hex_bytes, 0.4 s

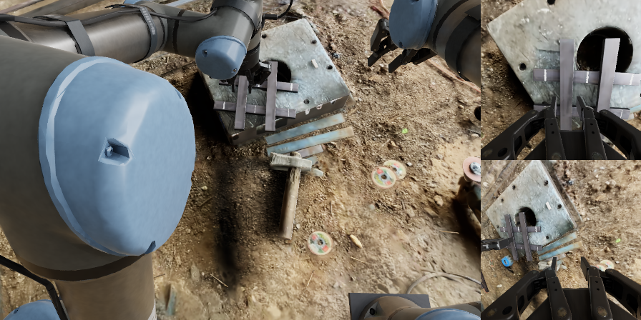R 292 561 447, -26 97 4, 96 26 -13, 44. L -2 703 488, -1 100 0, 100 1 -8, 37. Camera 748, -1 93 38, 100 1 0

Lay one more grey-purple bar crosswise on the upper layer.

8008008008008008007E45944A27367FB7D777B939
